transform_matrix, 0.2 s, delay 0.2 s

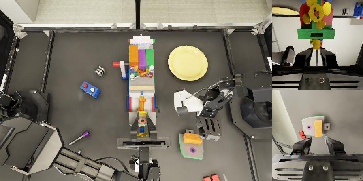R -73 -209 96, -44 7 -89, 88 -13 -45, 42. L -31 -9 167, 99 1 -17, -1 100 -1, 21. Camera -119 9 684, 32 0 -95, -1 -100 -1
right matrix: 0.145 0.885 -0.443 -0.073 0.989 -0.128 0.068 -0.209 0.003 -0.448 -0.894 0.096; gripper: 0.042
left matrix: -0.172 -0.010 0.985 -0.031 -0.008 1.000 0.008 -0.009 -0.985 -0.007 -0.172 0.167; gripper: 0.021

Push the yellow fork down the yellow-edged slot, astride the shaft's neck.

right matrix: 0.146 0.884 -0.443 -0.073 0.989 -0.130 0.066 -0.209 0.001 -0.448 -0.894 0.096
left matrix: -0.172 -0.005 0.985 -0.034 -0.007 1.000 0.004 -0.010 -0.985 -0.006 -0.172 0.156; gripper: 0.000
